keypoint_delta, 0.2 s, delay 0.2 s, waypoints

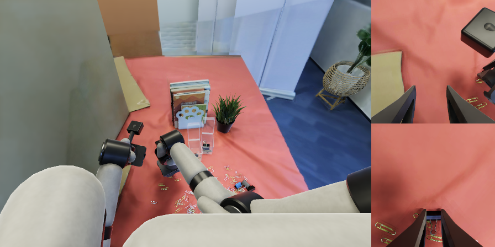R -57 675 386, -9 99 14, 86 0 52, 16. L -173 569 394, 14 84 53, 97 0 -26, 35. Base. Camera 693, 0 71 70, 100 0 0

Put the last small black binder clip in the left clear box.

R502471503504496528481495513 L500500500496500501505500499 B500500500
